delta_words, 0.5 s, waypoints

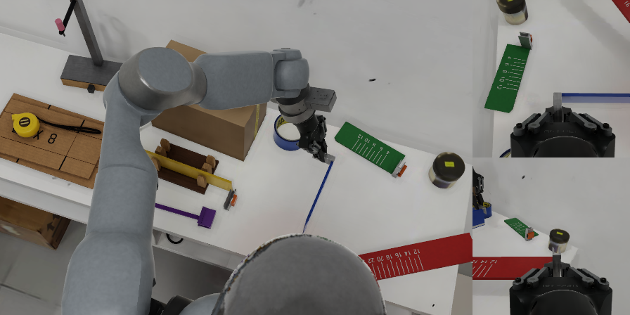R 514 1159 358, -6 45 89, 97 -18 15, 13. L 209 1219 605, 39 90 -18, -41 -1 -91, 13. Camera 1300, 0 90 44, 100 0 0

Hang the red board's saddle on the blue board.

R left 49 up 30 away 46 tipnear 5 ccw 19 tipright 11 close 13 L left 1 down 22 away 3 tipaway 0 close 13
